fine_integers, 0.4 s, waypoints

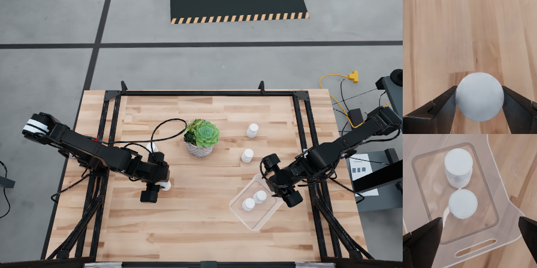R -113 -226 132, -12 42 -90, 90 43 8, 67. L -88 173 91, -5 -45 -89, -100 10 1, 37. Camera -324 28 1060, 41 0 -91, 0 -100 0
-11318,-22637,13167,-14533,-23617,-4311,6672,-8805,17347,9093,18552,-20375,4360,3734

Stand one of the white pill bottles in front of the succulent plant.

-881,-20815,11765,-18846,-20385,-4844,6776,-6214,11472,9335,21127,-18143,5102,2404
